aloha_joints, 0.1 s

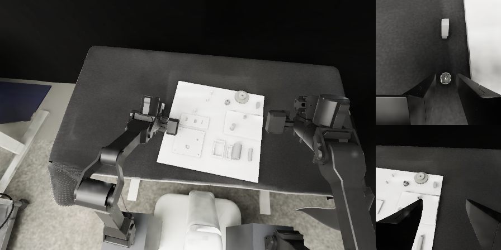R joints 2 72 73 -42 0 0, 364 -238 257, 75 2 -66, 3 -100 0, 51. L joints -8 103 56 -9 0 0, 421 194 26, 56 -7 -83, -13 -99 0, 24. Camera 19 55 854, 43 2 -90, 8 -100 2
[-0.135, 1.789, 0.980, -0.161, -0.004, 0.000, 0.28, 0.036, 1.259, 1.271, -0.733, 0.007, 0.001, 0.59]

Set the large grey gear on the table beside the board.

[-0.098, 1.631, 0.962, -0.299, 0.012, 0.023, 0.29, 0.074, 1.387, 1.258, -0.625, 0.021, 0.016, 0.62]
